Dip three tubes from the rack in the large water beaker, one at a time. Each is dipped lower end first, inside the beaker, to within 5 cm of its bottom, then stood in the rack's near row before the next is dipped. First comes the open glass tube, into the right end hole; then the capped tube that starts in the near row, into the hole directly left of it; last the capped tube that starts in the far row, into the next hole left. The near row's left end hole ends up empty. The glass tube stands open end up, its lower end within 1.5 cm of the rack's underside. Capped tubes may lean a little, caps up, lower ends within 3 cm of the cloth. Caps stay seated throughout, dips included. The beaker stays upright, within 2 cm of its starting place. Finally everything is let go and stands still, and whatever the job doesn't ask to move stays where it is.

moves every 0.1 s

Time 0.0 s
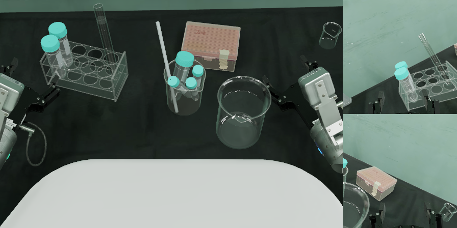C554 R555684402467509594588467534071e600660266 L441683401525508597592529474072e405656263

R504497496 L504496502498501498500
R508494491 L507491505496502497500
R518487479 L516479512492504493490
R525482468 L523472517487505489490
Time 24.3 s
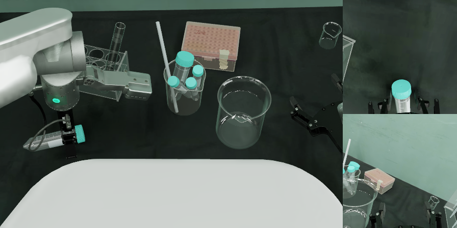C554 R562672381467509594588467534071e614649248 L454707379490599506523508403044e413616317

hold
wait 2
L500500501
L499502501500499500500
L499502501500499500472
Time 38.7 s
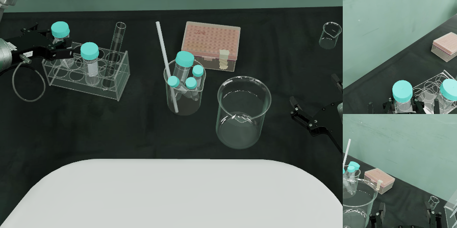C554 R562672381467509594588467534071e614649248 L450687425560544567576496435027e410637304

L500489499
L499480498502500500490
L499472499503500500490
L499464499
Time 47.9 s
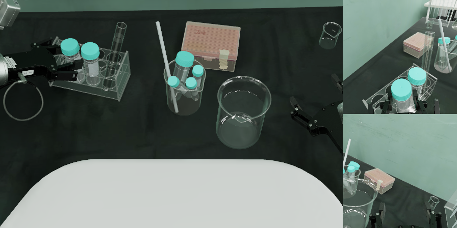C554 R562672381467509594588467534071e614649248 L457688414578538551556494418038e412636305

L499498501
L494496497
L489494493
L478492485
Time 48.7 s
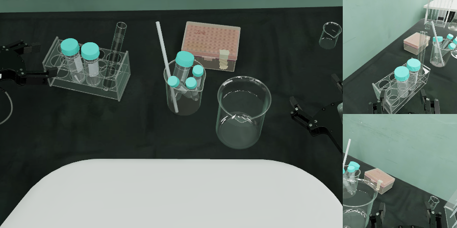C554 R562672381467509594588467534071e614649248 L445682407577537551557495418067e400636297

L499500497499500500505
hold
hold
hold
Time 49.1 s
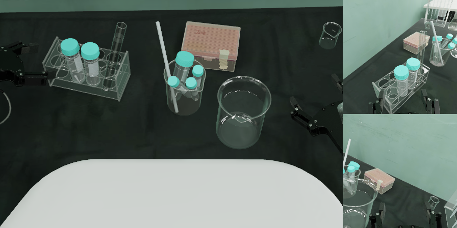C554 R562672381467509594588467534071e614649248 L444682406577537551557494418069e400635296

hold
hold
hold
hold
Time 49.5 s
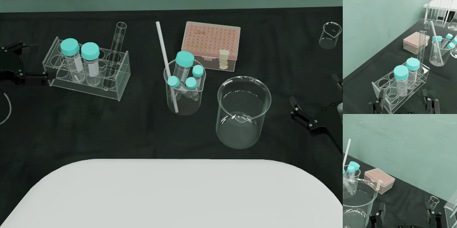C554 R562672381467509594588467534071e614649248 L445682406577538551557494418069e400635296

hold
hold
hold
hold
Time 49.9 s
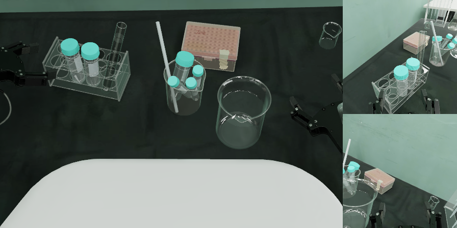C554 R562672381467509594588467534071e614649248 L445682406577537551557494418069e400635296

hold
hold
hold
hold
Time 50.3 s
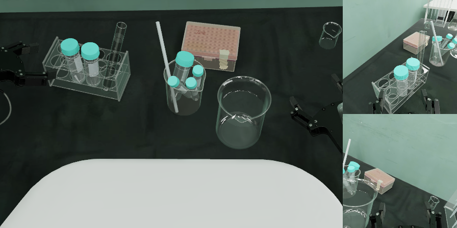C554 R562672381467509594588467534071e614649248 L445682406577537551557494418069e400635296

done
